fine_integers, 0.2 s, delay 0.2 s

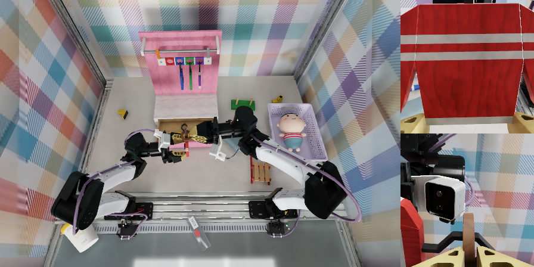R 198 28 320, -11 99 -1, -7 0 100, 6. L 201 59 217, 7 -100 1, -100 -7 2, 51. Camera -161 1 954, 50 0 -87, -1 -100 -1
19849,2767,32046,2021,-21994,-21966,619,20143,5943,21732,12581,-11553,12493,5106

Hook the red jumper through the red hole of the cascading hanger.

20021,2842,30957,2808,-22431,-22118,0,20167,5944,21727,12601,-11533,12489,908
